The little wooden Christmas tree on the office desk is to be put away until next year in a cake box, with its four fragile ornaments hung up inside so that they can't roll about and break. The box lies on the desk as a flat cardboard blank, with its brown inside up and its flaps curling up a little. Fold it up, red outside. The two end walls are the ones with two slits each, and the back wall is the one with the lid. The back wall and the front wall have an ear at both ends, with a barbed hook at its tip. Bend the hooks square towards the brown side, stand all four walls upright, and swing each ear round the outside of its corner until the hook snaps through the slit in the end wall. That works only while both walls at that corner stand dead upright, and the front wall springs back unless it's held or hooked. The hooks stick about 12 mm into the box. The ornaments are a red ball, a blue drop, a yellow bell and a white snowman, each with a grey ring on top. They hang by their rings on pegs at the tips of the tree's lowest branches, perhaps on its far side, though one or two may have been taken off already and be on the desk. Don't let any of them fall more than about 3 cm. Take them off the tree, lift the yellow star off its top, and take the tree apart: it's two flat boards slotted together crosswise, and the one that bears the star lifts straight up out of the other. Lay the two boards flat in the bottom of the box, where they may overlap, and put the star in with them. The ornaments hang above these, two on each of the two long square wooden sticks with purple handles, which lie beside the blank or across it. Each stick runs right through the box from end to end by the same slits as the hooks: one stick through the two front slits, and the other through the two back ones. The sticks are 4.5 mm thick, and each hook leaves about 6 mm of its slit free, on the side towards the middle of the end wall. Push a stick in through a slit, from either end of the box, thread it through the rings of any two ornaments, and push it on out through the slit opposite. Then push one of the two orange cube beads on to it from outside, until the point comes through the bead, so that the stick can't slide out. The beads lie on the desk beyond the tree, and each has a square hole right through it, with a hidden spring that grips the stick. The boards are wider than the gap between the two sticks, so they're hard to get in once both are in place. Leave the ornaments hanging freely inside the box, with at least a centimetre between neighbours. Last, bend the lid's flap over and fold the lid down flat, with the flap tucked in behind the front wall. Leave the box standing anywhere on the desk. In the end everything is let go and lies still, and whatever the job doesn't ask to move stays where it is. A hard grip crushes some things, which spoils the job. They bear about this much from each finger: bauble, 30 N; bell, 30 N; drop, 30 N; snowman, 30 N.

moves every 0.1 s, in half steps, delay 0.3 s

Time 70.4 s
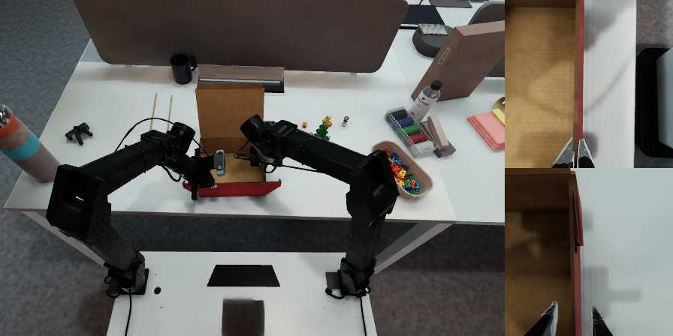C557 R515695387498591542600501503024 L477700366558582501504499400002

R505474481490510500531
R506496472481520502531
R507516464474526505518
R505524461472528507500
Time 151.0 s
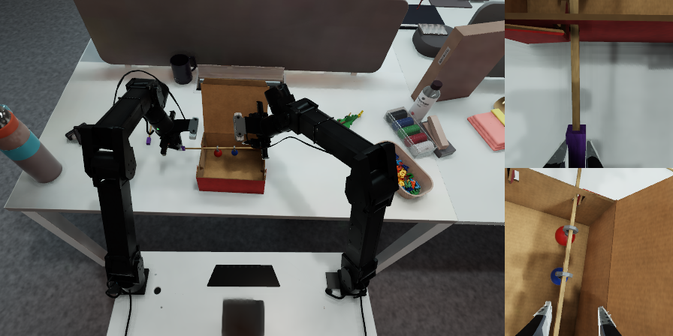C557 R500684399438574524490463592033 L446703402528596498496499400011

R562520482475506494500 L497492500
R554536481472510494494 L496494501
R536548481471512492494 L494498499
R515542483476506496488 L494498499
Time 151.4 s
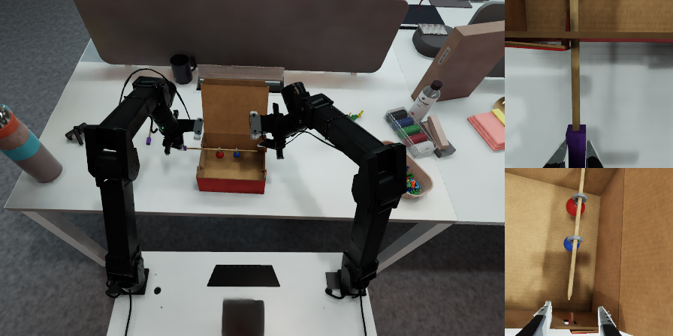C557 R514686397442579517495476597033 L447702402521598498497499400011

R509538485479506496488 L494498499
R506534488482506496488 L497498500
R503534490483508498490
R503528490486506498491
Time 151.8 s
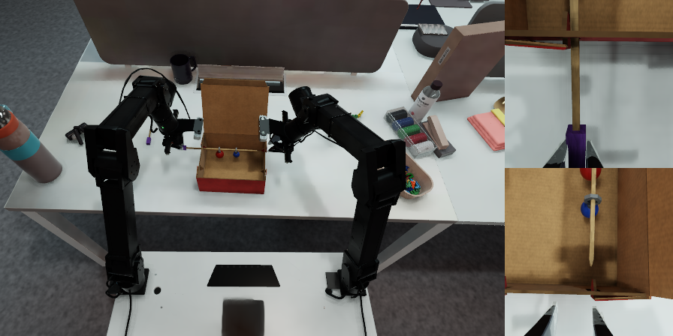C557 R519692395445583509499489599021 L447702402520598498497499400011

R504524492489506499494
R502516493492504499495
R498514494494502499500
R493514495
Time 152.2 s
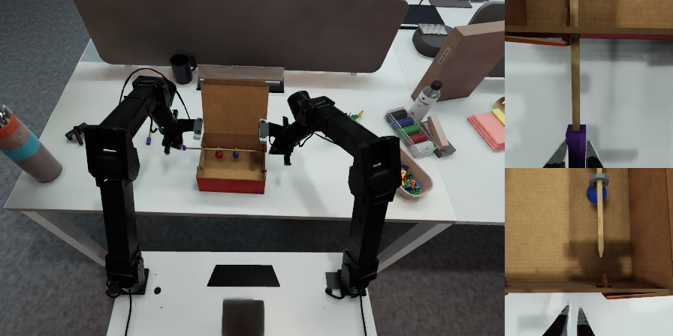C557 R519697394447585504503497600004 L447702402520598498497499400011

R489516496
R489518496
R492516496497500500504
R496510495
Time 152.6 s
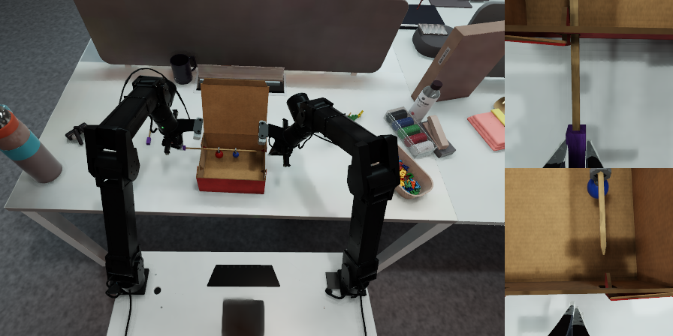C557 R519699394447585503504499600000 L447702402520598498497499400011

R498506497
R499504496
R499504496
R499504496
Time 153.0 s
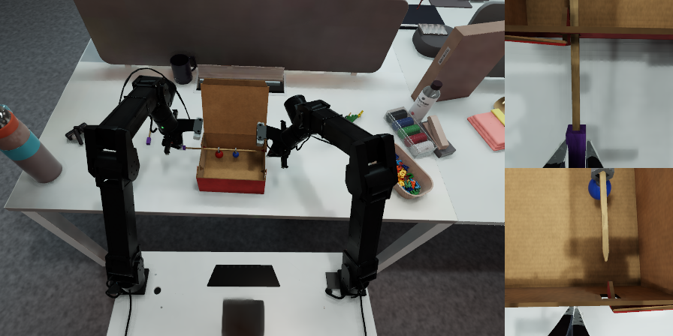C557 R518701394447585503504499600000 L447702402520598498497499400011

R499504496
R499502496
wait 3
R497502500 L507500499
R494502499 L516502500
R494500499 L521502501
L524502501
L521504501
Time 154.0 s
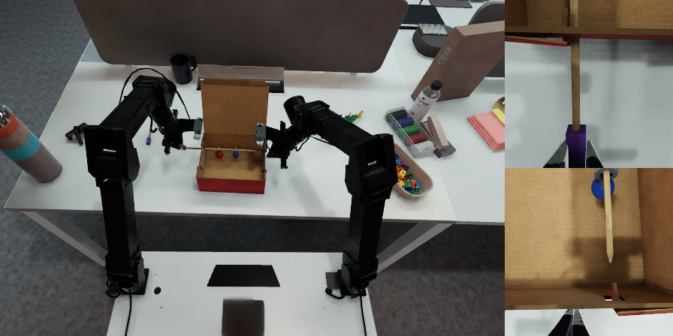C557 R517702393448585502504500600000 L447701402520598498497499400011

L521504501
L527504502
L530504502
L524504501
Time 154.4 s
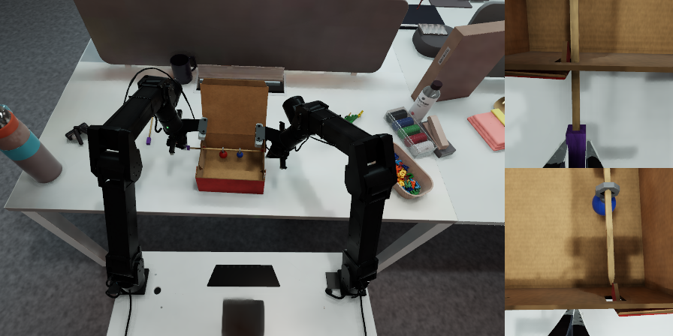C557 R517702393448585502504500600000 L450701401519598498497499400011

L524506501499500493490
L528506500499500493490
L531506501499500493490
L536506500499502493490
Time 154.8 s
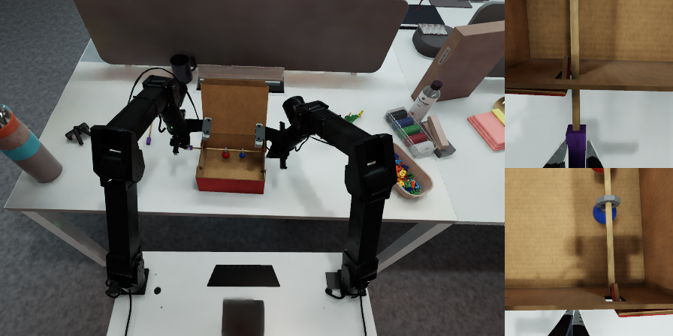C557 R517702393448585502504500600000 L452701402517599499498499400011

R494498499 L538508500499502493490
R494498499 L541508501498502491490
R493498498 L540508499499502488490
R493496498 L539508497499502488490
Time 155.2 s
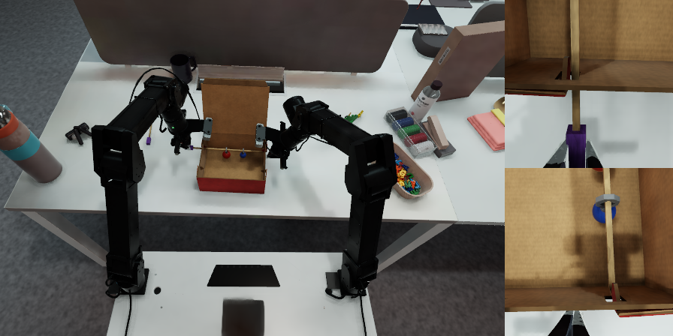C557 R518702393449586503505500600000 L453701402515599499498500400011

R493496498 L539508497497502487490
R493496498 L539506497497502487490
R493496498 L539506497499502486490
R493496498 L539506497499502486490
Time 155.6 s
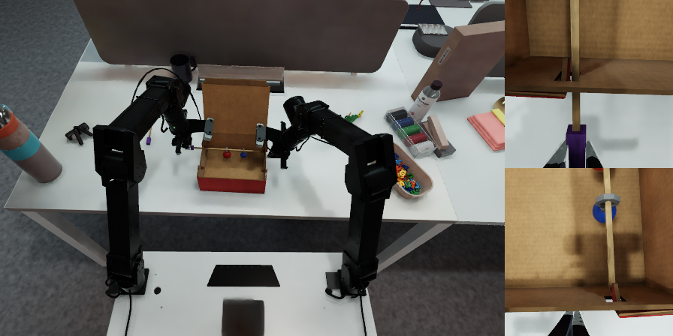C557 R518702394449586503505500600000 L453701402514599500498500400011

R493496498 L537504499499502486490
R493498498 L539502497497502487490
R493498498 L539502497497502487490
R493498498 L539502497499502486490
R493498498 L538502496499502486490
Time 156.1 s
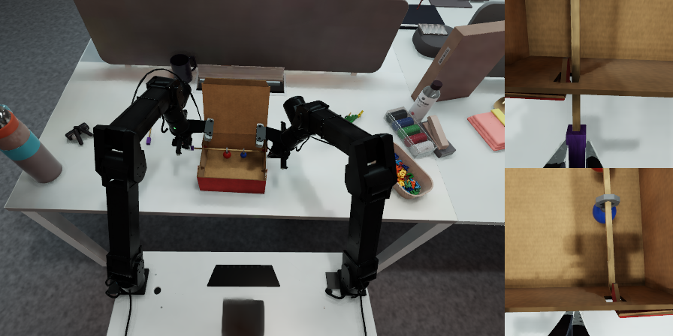C557 R518702394449586503505500600000 L453702402514599500499500400011

R493496498 L539502497499502486490
R493496498 L539500497499502486490
R493498498 L539500497499504486490
R496498498 L524500499499504486490
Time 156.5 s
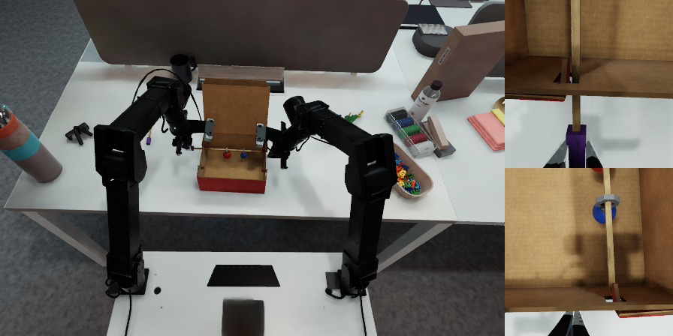C557 R518702394449586503505500600000 L453702402513599500499500400011

R499498498 L510498497499502486490
L499498498499504486490
L489496499499502486490
R508502501 L482494499500502490490
R517506502499502493500 L480494501501502492490
R521508504500504490500 L483494501501502494490
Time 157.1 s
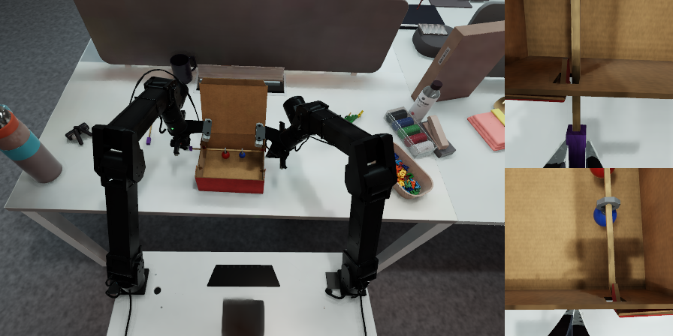C557 R516701393446584502504501600000 L451703402515599499498499400011

R522508505501504489500 L480496501
R519508505501504492500 L479498499
R512504503 L479496499
R507502502 L476498499
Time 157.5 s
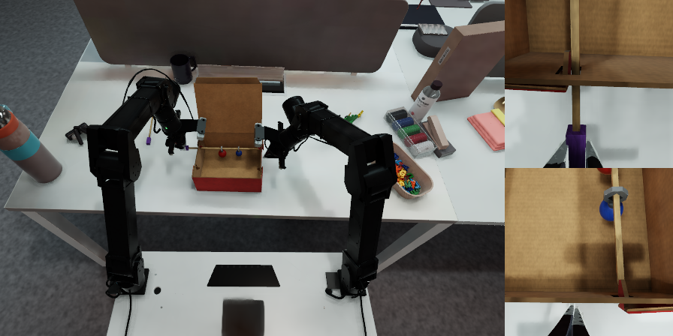C557 R516701393445583501503501600000 L449702402519598499499499400011

L478498497
L490498497
L502498496
L503498498
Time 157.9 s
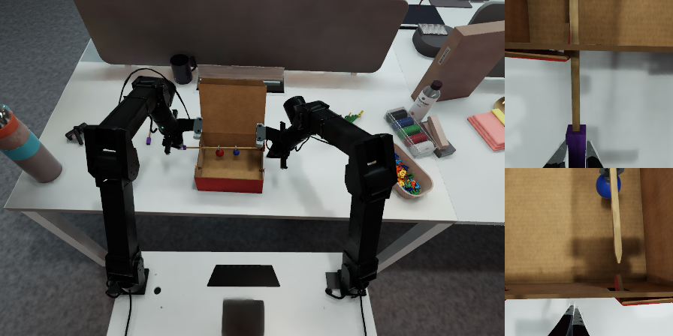C557 R517702393447585502504501600000 L446702402521598499498499400011

hold
L492500499
L492500499
L492500499
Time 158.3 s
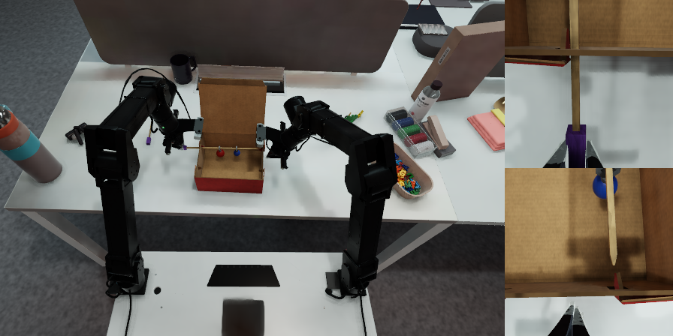C557 R518702393447585502504501600000 L447702402521598499497499400011

L493500501
L494500499
L494500499
hold
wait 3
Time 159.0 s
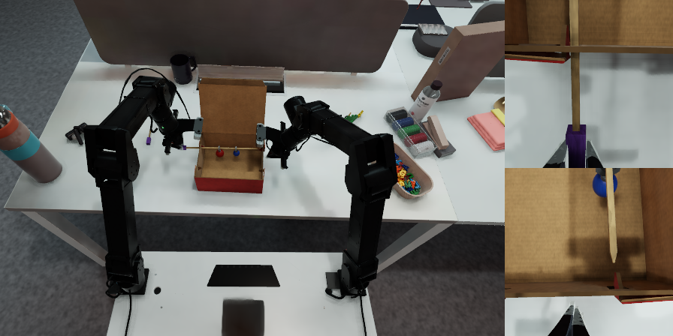C557 R518702393447585502504501600000 L447702402520598499498499400011

hold
L503504500
L503510500500502500490
L503510500
L501506502
L501504502
L501504502
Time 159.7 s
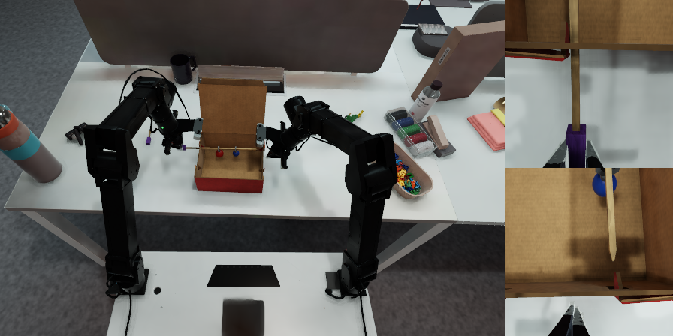C557 R518702393447585502504501600000 L447702402520598499498499400011

L501504502
L501504502
L501504502
hold
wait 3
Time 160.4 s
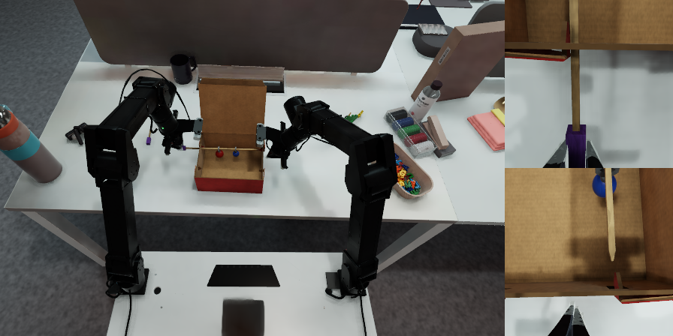C557 R518702393447585502504501600000 L447702402520598499497500400011

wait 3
R496500501 L504502499
R491500502 L509504498
R487500503 L516504500
R485502504 L518502501
R490502503 L518500501
R496502501 L518498501
L520500499
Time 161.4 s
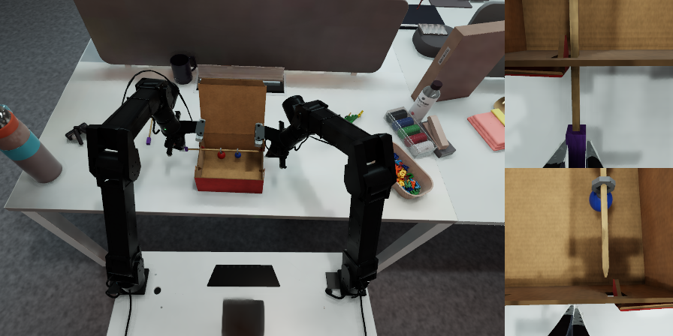C557 R516701394447585502504500600000 L449703402520598499496499400011

L520500499
R494500499 L518500501
R494500499 L521500501
R492498499 L526500500
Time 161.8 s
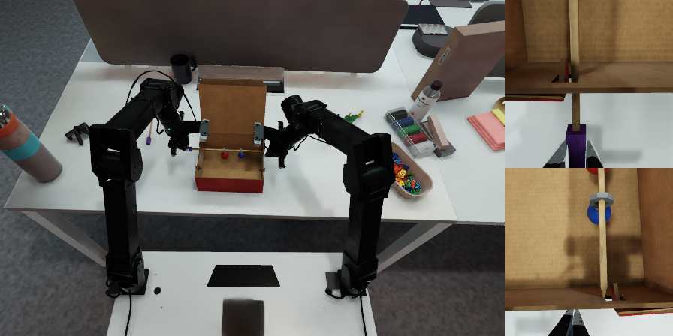C557 R516702394448586502504500600000 L451703402519598499496499400011

R492498499 L528500500
R492498499 L536500500499500493490
R493498498 L540502499500500490490
R494498499 L543502499500500490490
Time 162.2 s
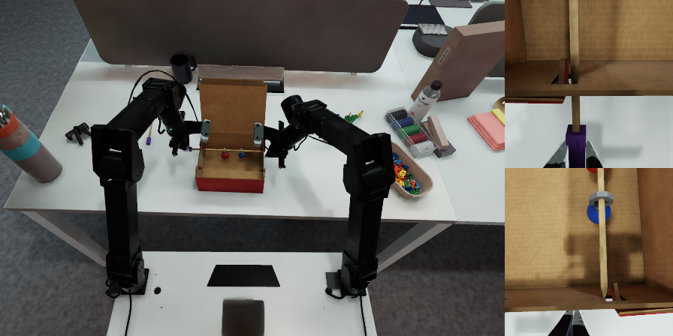C557 R516702394449586502505500600000 L451703402516599499496499400011

R494498499 L543502499500500487490
R494498499 L543502499499500486490
R494498499 L543502499499500486490
R494498499 L543502499499500486490
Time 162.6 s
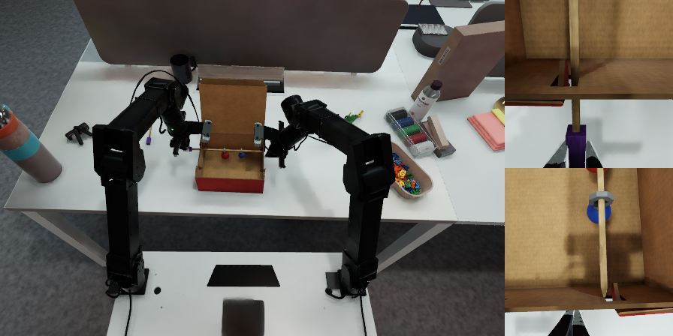C557 R516702394449586502505500600000 L451703402513599499497500400011

R494498499 L543502499500500484490
R494498499 L543502499499500483490
R494498499 L543502499499500483490
R494498499 L543502499499500483490
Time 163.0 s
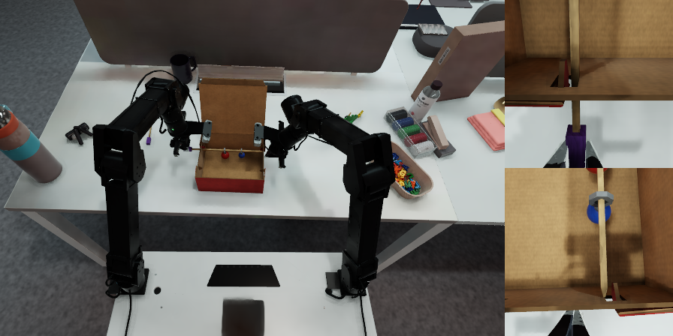C557 R516702394449586502505500600000 L451703402513599499497500400011

R494498499 L543502499499500483490
R494498499 L543502499499500483490
R494498499 L543502499499500483490
R494498499 L543502499499500483490
R494498499 L543502499499500483490
R500500500500500500500 L500500500500500500490
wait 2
L504502499
L504500499
L504500499
L500500500
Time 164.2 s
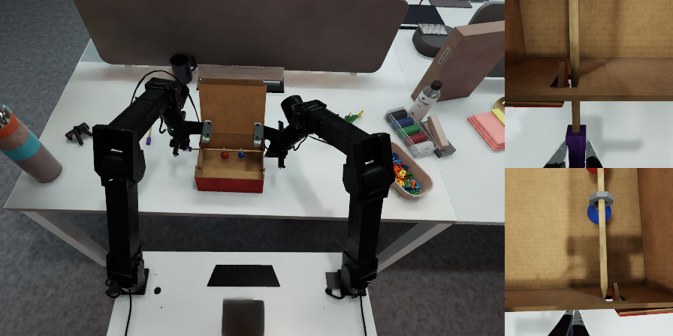C557 R516702394448585502505501600000 L451703402512599500497500400011

L494498499
L490494497498498501490
L488490497499496506490
R507502502 L490492497499496506490
R517504505501504494500 L490492500
R517504505501504494500 L490494500
R514504504501502494500 L488494501
R508504501 L488494501
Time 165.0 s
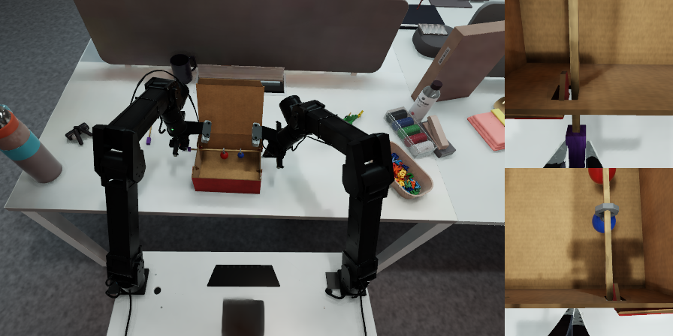C557 R514701393446584501503501600000 L451703401511599499497499400011

R504502499 L490494500
L493496501
L494496502
L496496501
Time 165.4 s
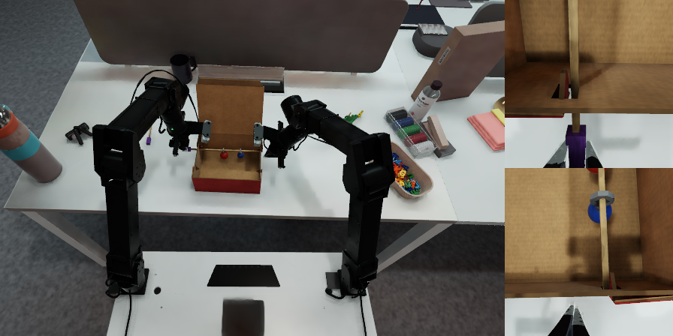C557 R516702394448585502505501600000 L450703401510599499498499400011

L498496501
hold
hold
hold
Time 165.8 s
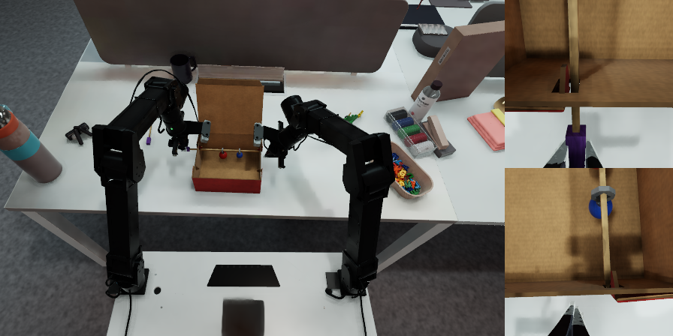C557 R516702394448585502505501600000 L449703401510600499498499400010

R496500501 L506498501
R493498501 L511500501
R488498501500498500500 L514500499
R486498501 L517502499
R490502500 L517502499
R494504499 L517504499
R497504500 L513506497
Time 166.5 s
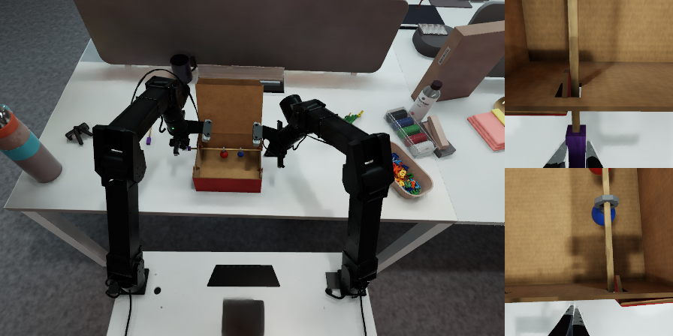C557 R515701394448585502504500600000 L451702402510600500499500400011

R497504500 L513508500
R497504500 L514508499
R497504500 L514508499
L509508498
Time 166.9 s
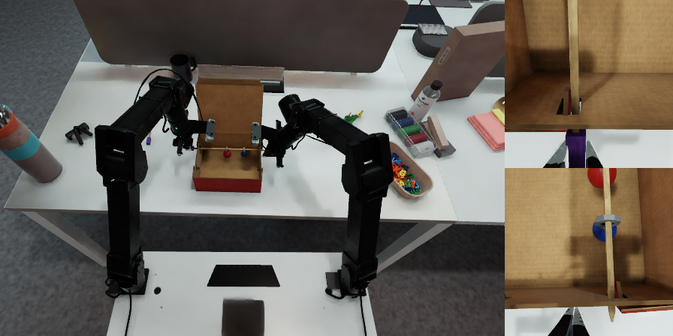C557 R514701394448585502503500600000 L453701402510600500499500400011

L504508499
L502508499
L502510499
L502510499
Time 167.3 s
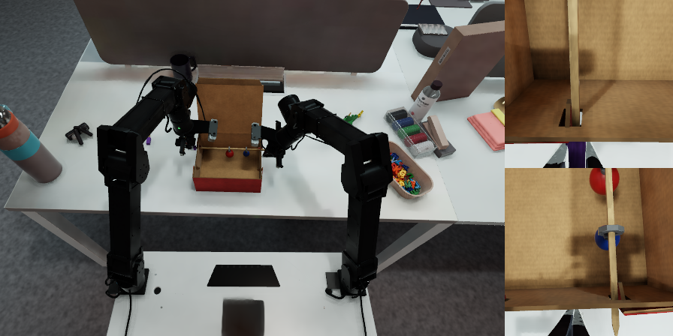C557 R514702394448586501503500600000 L455701402510600500499501400011

L502510499
L502506499
hold
hold
hold
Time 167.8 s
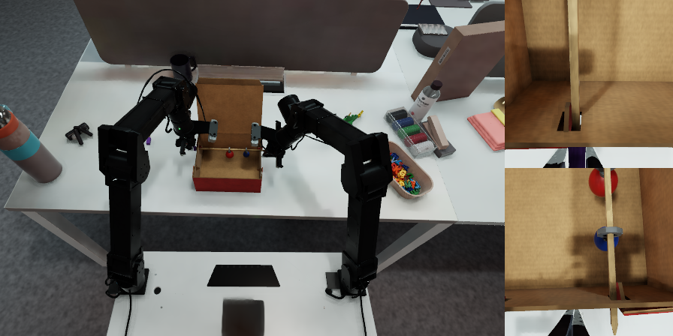C557 R514702394448586501503500600000 L455702402510600500499500400011

R506488501
R510478500
R514474499
R513474497
R510476497
R510478497
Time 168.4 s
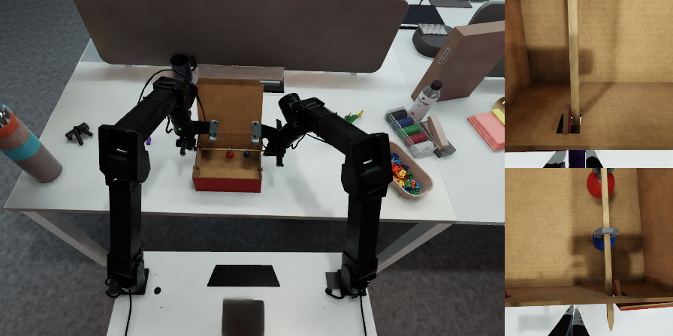C557 R515700394448586501504501600000 L455702401510600499499500400011

R510480497
R509478498
R506480498
R506486498 L500500500502500499514
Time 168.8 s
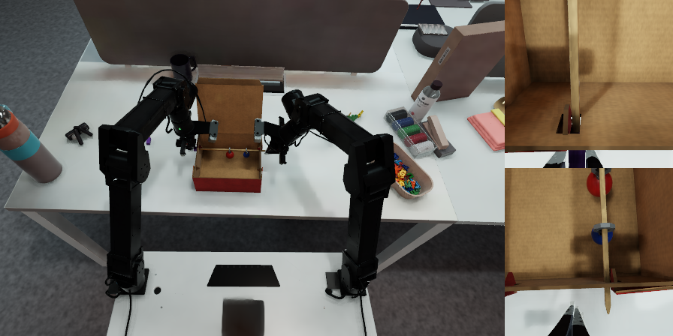C557 R517697394449586501504501600000 L455702401510600499499500400011

R503490498 L500500500502500499512
R500492497 L500498500502500499510
R500492497 L500496500
R500492497 L500496500
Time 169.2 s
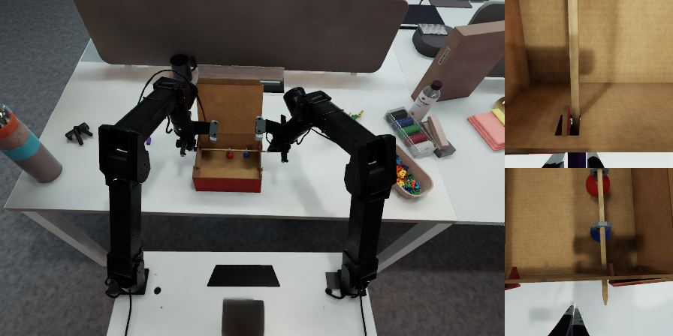C557 R518695394449586501504501600000 L455703401509600499499499400021

R500492497 L500496500
R500496497
hold
hold
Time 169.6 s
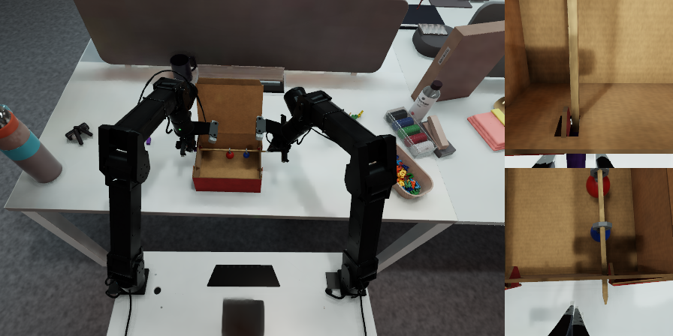C557 R518694394448586501504501600000 L455703401510600500499500400022

hold
R520498509500514500540 L496482501
R538496519500532500540 L492464499
R550492527502542499540 L488456497
R552494533502546499534 L485460494
R552496530500548497522 L477474493497486500508
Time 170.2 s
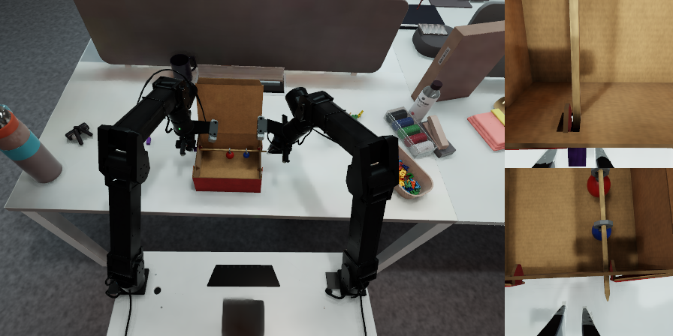C557 R520694394448585504510501599031 L455700402510599501499501400022

R551496529499548498509 L470486491499470498508
R552494530502548499500 L463494491499460498505
R553494532502548499500 L463498496500456497500
R552494530500546497500 L465502497503456498500
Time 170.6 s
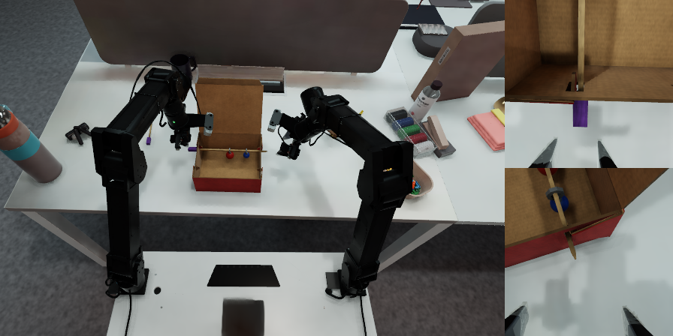C557 R530692399452586519538501592065 L451694401511599501506500400029

R552496530500546497500 L465502497503456498500
R552496530500548500500 L463500499503456498500
R555494531502548499500 L463502501503456498500
R555492531502548499500 L462504504503456498500
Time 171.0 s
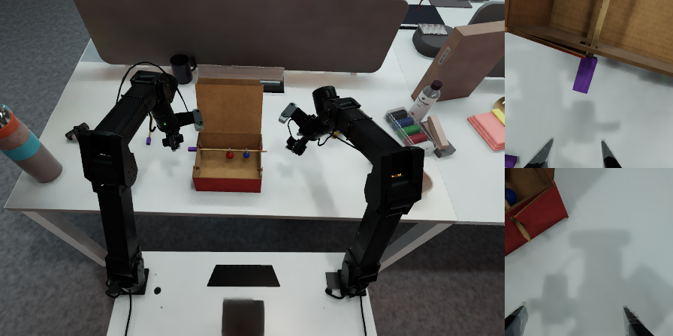C557 R539691403459586531562501579065 L444694399511599505533501406030

R555494531502548499500 L464506506502456499500
R555494531502548499500 L463506511502456499500
R556494529500548497500 L463508514502456499500
R556492529500548497500 L461512518503454498500
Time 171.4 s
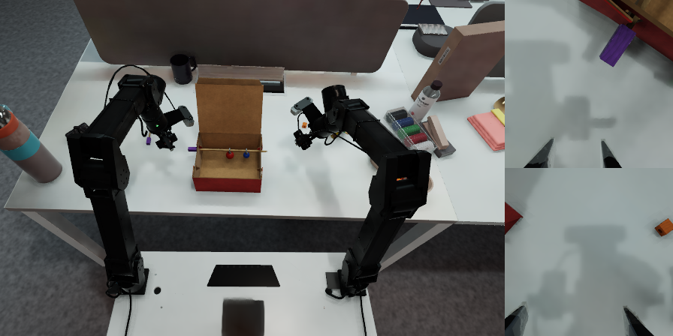C557 R548690407468586540579501561065 L438694399511599508554501416030

R558490531502550499500 L461514521503454500500
R556494529502550499500 L460518527503456500500
R558496531502550499500 L461522531503456500500
R558496531502548499500 L462526535502456499500
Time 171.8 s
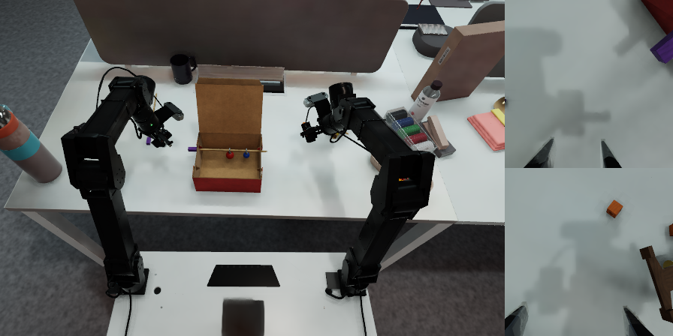C557 R558689412482586547594501533065 L430696402510599513577501436030

R559494530500548497500 L460524539502454499500
R558496525499548498500 L459526542502454499500
R560496524499550498500 L459526542503454500500
R556498522500546497500 L463526540503458500500
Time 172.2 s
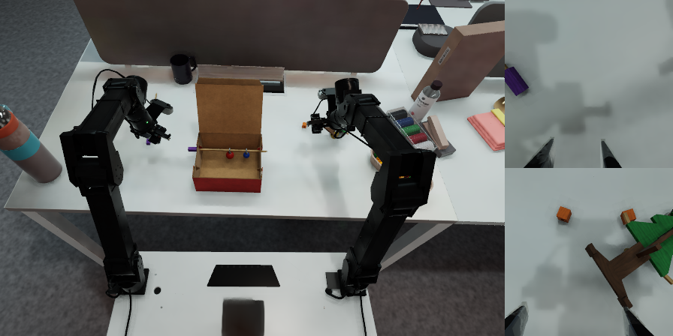C557 R566688416494586550600501509065 L424699407507598516590500456030

R549498520499540496500 L469522535503464500500
R541498516499534496500 L474518528501470502500
R529500510500522497500 L481512518501482502500
R525502509500518497500 L484510515501484502500
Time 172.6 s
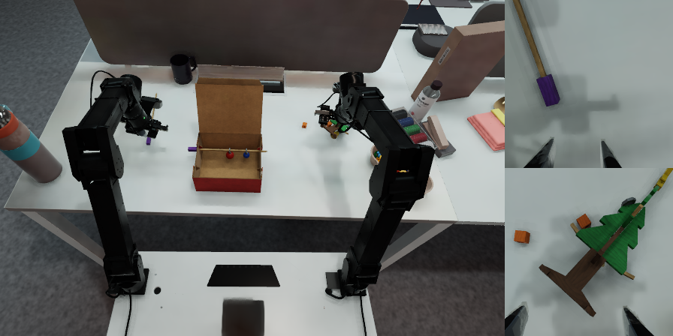C557 R576686420509587549598501480065 L417704414504598519599499483030

R524500511500518497500 L484512515501486502500
R526500510501520494500 L484514515500484503500
R525500509501518494500 L484512515500486503500
R525500509501518494500 L484510515500486503500
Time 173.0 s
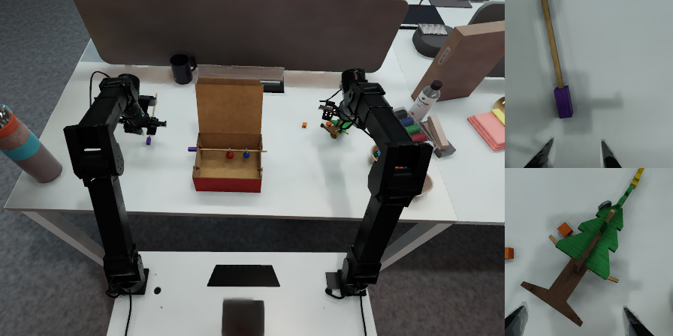C557 R579686421514587547595502470065 L415705417503598520600498493030

R525498509500516497500 L484512512498486501500
R522500508500516497500 L485512510498488501500
R517500505499510496500 L488510504498492501500
R511502504501506494500 L493506501
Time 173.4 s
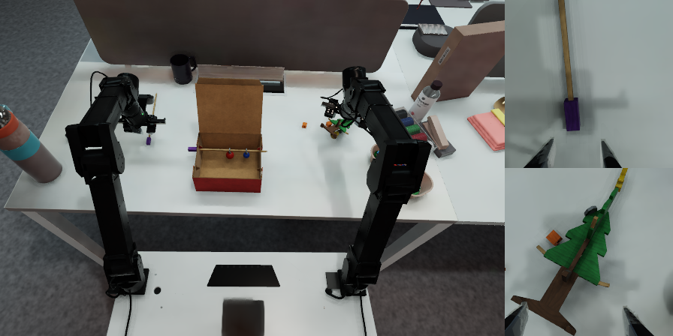C557 R582686422518587546593501463065 L414706419502598521600498500030

R510502503501504494500 L496506501
R509500505502504496500 L496506501
R509500505502504496500 L496506501
R508500504501504494500 L496506501
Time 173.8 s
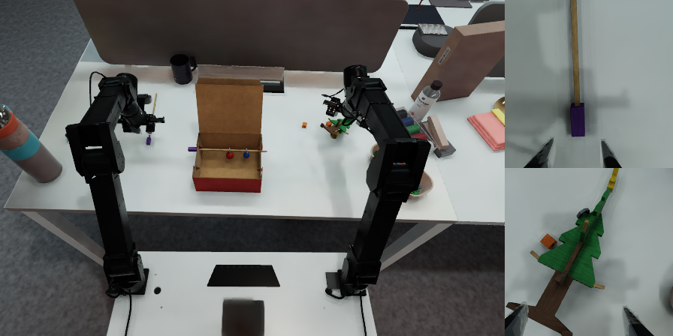C557 R583686423519587545591501459065 L413707420501598521600498504030

R508500504502504496500 L496504501
R502500503
hold
hold
